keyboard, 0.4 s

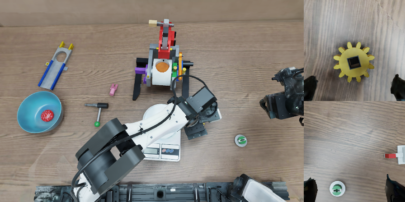R 365 577 213, -10 91 40, 97 0 23, 64. L 156 740 189, 36 93 8, 24 -1 -97, 76. Camera 792, -1 94 35, 100 1 0

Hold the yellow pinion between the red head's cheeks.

L> d5 f15 w5
